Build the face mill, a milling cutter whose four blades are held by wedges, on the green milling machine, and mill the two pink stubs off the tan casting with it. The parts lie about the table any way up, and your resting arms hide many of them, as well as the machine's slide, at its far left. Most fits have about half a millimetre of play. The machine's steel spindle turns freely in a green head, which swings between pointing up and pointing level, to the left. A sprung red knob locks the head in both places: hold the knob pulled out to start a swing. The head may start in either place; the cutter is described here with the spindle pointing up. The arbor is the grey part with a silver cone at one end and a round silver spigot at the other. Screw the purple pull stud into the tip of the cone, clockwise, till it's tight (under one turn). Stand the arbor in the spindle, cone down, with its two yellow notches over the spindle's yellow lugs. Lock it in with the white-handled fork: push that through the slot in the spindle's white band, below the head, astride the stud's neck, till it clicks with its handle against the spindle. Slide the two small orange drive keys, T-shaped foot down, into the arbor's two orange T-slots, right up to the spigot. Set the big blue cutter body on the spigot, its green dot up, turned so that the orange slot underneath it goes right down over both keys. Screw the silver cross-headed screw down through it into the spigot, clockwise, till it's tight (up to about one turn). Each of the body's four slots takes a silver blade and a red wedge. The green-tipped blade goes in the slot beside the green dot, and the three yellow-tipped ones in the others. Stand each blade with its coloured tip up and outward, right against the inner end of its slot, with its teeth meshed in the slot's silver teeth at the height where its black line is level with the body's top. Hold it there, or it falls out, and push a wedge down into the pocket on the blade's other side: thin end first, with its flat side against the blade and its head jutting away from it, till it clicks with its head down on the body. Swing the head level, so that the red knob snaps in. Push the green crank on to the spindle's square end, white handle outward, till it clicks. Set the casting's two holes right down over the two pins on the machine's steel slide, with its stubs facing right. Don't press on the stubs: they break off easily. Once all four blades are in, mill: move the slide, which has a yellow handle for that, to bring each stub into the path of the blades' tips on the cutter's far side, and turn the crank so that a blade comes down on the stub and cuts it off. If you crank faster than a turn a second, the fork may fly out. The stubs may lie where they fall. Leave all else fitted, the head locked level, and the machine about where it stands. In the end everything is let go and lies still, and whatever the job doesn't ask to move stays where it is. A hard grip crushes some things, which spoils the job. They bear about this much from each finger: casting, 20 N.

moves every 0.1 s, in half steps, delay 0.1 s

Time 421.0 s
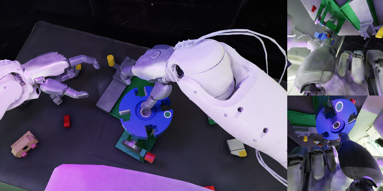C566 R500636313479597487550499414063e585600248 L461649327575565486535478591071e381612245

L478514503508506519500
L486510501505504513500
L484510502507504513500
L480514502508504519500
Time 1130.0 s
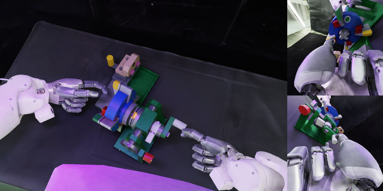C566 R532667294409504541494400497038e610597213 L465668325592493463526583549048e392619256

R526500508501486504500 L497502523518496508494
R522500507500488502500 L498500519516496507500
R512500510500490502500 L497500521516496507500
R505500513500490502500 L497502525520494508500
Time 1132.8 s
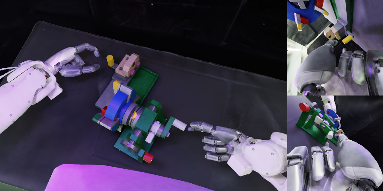C566 R538666298403500526499400497039e609594219 L461671356589546503488516598036e397620260

L504502509509498502500
L506504507505500503500
L505504505505500503500
L506502507
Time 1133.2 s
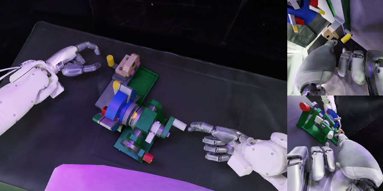C566 R538666298403500526499400497039e609594219 L461672358588548507486511598036e399621261

L505502505504500501500
L505502505504500501500
L505504505504498501500
Re497490507 L505502505
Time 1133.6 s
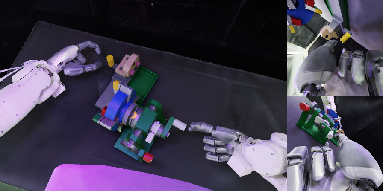C566 R538666298403500526499400497039e609594219 L462672359587548509486508599036e400621262

Re498490509 L503504503503500503500
L505502505505500503500
L505502505
L505504505504500501500
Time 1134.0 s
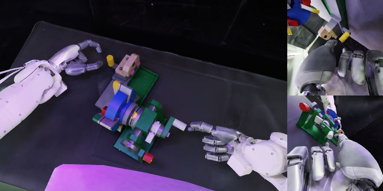C566 R537666298403500526499400497039e608593220 L462673361586549511485505599036e401622262

L503504505
L505502503502498502500
L504500501
hold
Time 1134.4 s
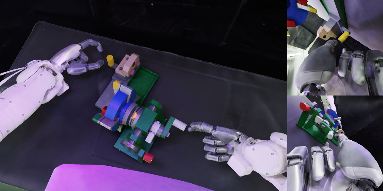C566 R538666298403500526499400497039e608592220 L463673362586550513484502599036e402622263

hold
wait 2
R492500502
R486498503
R486498503
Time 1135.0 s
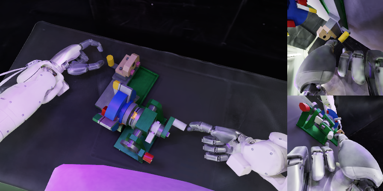C566 R537666298403500526499400497039e608592221 L463673362586550513484502599036e402622263

R488498503
R491498504
R491500504
R494500501
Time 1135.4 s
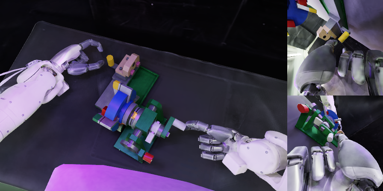C566 R534666299403500525499400497039e607592222 L463673362586550513484502599036e402622263

R494500501
R493500504
R492500502
R494502501
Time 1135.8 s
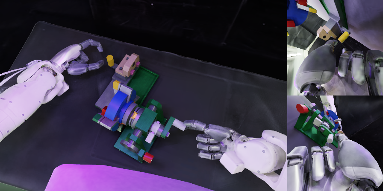C566 R533666299403500526499400497039e607593223 L463673362586550513484502599036e402622263

R495502503
R495500503
R494500501
R492500502
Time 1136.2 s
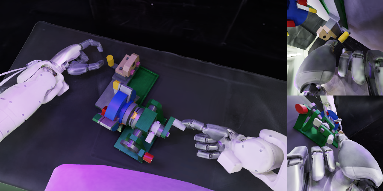C566 R531666299403500526499400497039e607593224 L463673362586550513484502599036e402622263

R494500501
R496500501
R495502503
R493502504
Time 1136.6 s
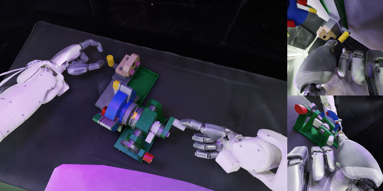C566 R530666300403500525499400497039e606593224 L463673362586550513484502599036e402622263

R496500501
R498500500498500500460
R500500500498500500460
R500498500500500500487
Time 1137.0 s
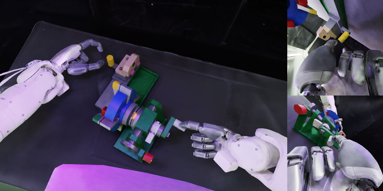C566 R529666300403500526499400498016e606593225 L463673362586550513484502599036e402622263

R500500500500500500487
R500500500500500500487
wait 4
L507504503
L513506503
L515504503
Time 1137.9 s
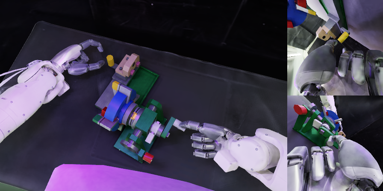C566 R529666300403500526499400498016e606593225 L464674362585550513483502599036e403623263

L513504503
L513504503
L511502504500502500500
L509502502
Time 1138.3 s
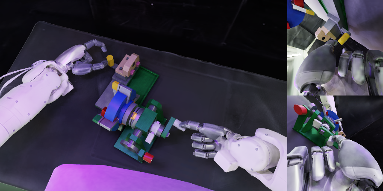C566 R529666300403500526499400498016e606593225 L466675362586550513483502599036e405623264

L508502500
L508502500
L508502500
L508502500
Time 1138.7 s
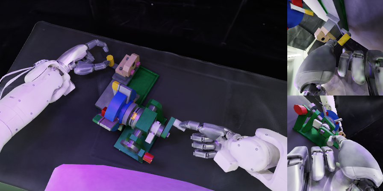C566 R529666300403500526499400498016e606593225 L468675363585550513484502599036e406624265

L508502500
L506502501
L506504501
L509504502
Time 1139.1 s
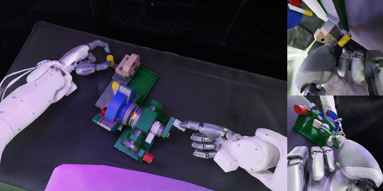C566 R529666300403500526499400498016e606593225 L469676363586550513484502599036e407624265

L508502500
L506500501
L506502501
L508502500
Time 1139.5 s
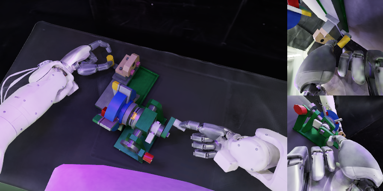C566 R529666300403500526499400498016e606593225 L470677363585550513484502599036e409625265

L506500501
L504500501502500500464
L502500500502500500464
L498500500500500500482
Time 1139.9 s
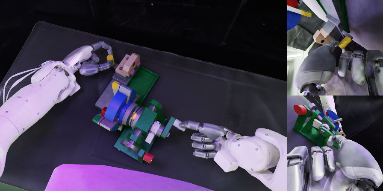C566 R529666300403500526499400498016e606593225 L472677363586550513485501599021e410625266

L498500500500500500482
L498500500500500500482
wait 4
L498500498
L495500497
L495500495
L494500493
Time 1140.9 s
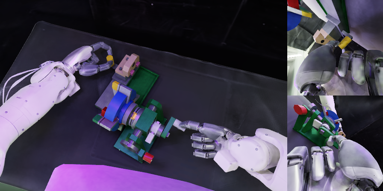C566 R529666300403500526499400498016e606593225 L471677363586550512485501599021e409625265

L495500495
L495500497
L495500497
L495500495
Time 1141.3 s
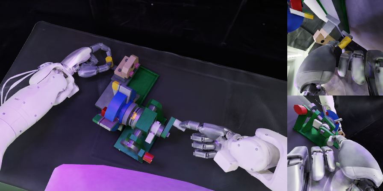C566 R529666300403500526499400498016e606593225 L471677361586550512485501599021e408625264

L495500495
L495500495
L495500495
L495500495
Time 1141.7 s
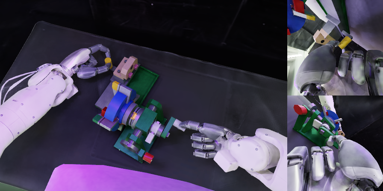C566 R529666300403500526499400498016e606593225 L470677360586550512485501599021e406625264

L495500495
L495500495
L497500495
L497500495
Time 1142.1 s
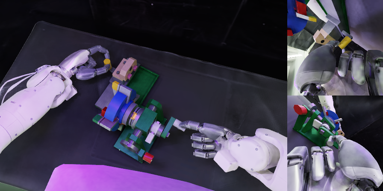C566 R529666300403500526499400498016e606593225 L469677359586550512485501599021e405625263

L495500495
L497500497
L497500497
L495500495
